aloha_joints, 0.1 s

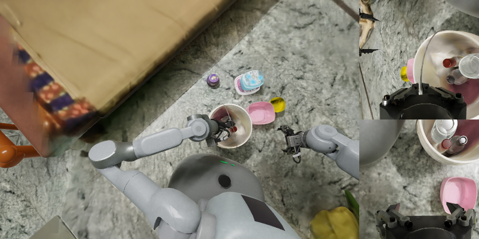R joints -125 -50 71 110 26 -26 -50, 392 -183 341, 0 1 -100, 87 49 0, 95. L joints 40 -26 16 -124 35 -6 42, 388 66 366, 37 -60 -71, -38 60 -71, 5. Camera 213 280 1305, 11 5 -99, 33 -94 -1
[0.690, -0.457, 0.282, -2.172, 0.612, -0.103, 0.732, 0.06, -2.186, -0.875, 1.245, 1.922, 0.447, -0.447, -0.869, 0.99]

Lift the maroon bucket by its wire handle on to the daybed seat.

[0.670, -0.488, 0.288, -2.162, 0.620, -0.098, 0.757, 0.04, -2.186, -0.875, 1.245, 1.922, 0.447, -0.447, -0.869, 1.00]
